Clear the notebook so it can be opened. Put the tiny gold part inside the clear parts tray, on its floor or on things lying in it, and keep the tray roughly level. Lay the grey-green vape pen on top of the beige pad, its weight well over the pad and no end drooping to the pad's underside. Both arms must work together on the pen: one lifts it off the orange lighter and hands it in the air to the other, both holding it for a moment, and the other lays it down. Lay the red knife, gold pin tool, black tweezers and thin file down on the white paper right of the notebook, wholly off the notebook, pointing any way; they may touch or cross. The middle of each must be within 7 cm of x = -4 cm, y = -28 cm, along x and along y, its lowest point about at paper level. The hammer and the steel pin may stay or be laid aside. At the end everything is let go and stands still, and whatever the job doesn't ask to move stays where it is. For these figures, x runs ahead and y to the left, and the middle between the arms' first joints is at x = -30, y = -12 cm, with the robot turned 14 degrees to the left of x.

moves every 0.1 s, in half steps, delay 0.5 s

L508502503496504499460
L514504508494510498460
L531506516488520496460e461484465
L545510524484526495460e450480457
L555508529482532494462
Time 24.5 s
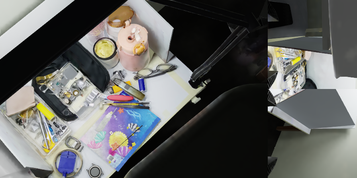C576 R566693352426557536543498590094e620640245 L445723241448528581584498554095e507644147

L559510532480534493472
L554508531479532494485
L553508530479532494495
L550510533479522492500
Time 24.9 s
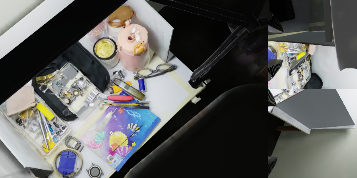C576 R566693352426557536543498590094e620640245 L450725243459537583590501544048e502642143

L544510538476512492500
L542510544474498491500
L537512548473488489500
L539512552471484488500
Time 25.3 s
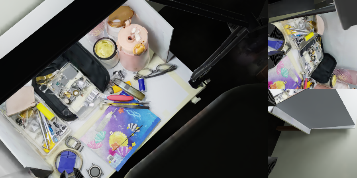C576 R566693352426557536543498590094e620640245 L462728249481552583598501522021e496640139

L533510553470484490500
L533510555473484489500
L532512554473482489500
L531514551473482489500e513542602
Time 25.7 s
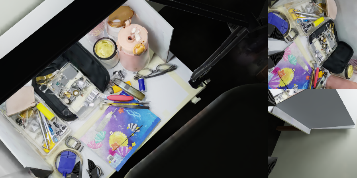C576 R566693352426557536543498590094e620640245 L470734255486570570598498522020e496643143

L528514546474486491500e500534596
L515510534481492496500
L517506530486492495500
L517510520486492495500
